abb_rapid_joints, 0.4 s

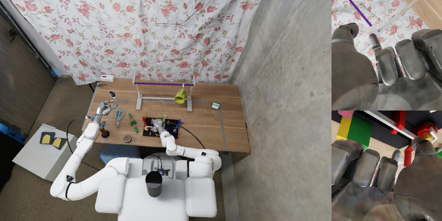R joints -31 -32 -78 -124 -46 -63 13, 443 100 78, 19 31 -93, -98 11 -16, 27, tips -61 -143 236, -58 -180 237, -29 -143 139, -8 -144 135, 11 -149 126. L joints 115 58 -45 -126 -49 3 6, 479 344 347, 44 -85 -28, 80 52 -30, 21, tips -63 151 219, -61 181 220, -33 154 124, -12 156 120, 8 162 113. Camera -193 -43 1420, 51 2 -86, 5 -100 0
T_ROB_R: MoveAbsJ [-31.2,-32.3,-78.3,-124.2,-46.4,-63.3,12.8], vmax, fine, tool0;
T_ROB_R: g_MoveTo 27.3;
T_ROB_R: Set_thumb [-61.1,-142.9,235.8];
T_ROB_R: Set_index [-58.4,-180.0,236.8];
T_ROB_R: Set_middle [-28.9,-142.6,138.9];
T_ROB_R: Set_ring [-8.2,-143.6,134.6];
T_ROB_R: Set_little [11.4,-148.9,126.0];
T_ROB_L: MoveAbsJ [114.8,58.1,-45.2,-125.7,-48.6,2.5,5.9], vmax, fine, tool0;
T_ROB_L: g_MoveTo 21.3;
T_ROB_L: Set_thumb [-62.7,150.9,219.5];
T_ROB_L: Set_index [-61.4,181.2,220.5];
T_ROB_L: Set_middle [-33.0,153.5,123.6];
T_ROB_L: Set_ring [-11.8,156.0,119.8];
T_ROB_L: Set_little [8.1,161.5,112.5];

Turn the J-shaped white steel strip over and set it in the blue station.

T_ROB_R: MoveAbsJ [-31.8,-31.6,-77.8,-122.8,-46.3,-62.3,12.3], vmax, fine, tool0;
T_ROB_R: g_MoveTo 26.4;
T_ROB_R: Set_index [-58.4,-180.1,236.8];
T_ROB_R: Set_ring [-8.3,-143.8,134.5];
T_ROB_L: MoveAbsJ [114.7,58.1,-45.3,-125.7,-48.7,2.5,5.8], vmax, fine, tool0;
T_ROB_L: g_MoveTo 24.0;
T_ROB_L: Set_thumb [-62.2,151.8,219.2];
T_ROB_L: Set_index [-61.3,181.0,220.4];
